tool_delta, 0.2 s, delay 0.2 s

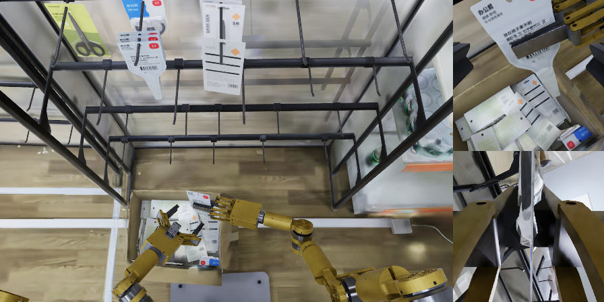R -117 1390 314, -95 20 25, -31 -36 -88, 7. L -138 1323 259, 36 70 61, 82 7 -57, 90. Camera 1909, -1 94 35, 100 1 0

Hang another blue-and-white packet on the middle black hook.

R485527501500500549493 L522487494502500449501
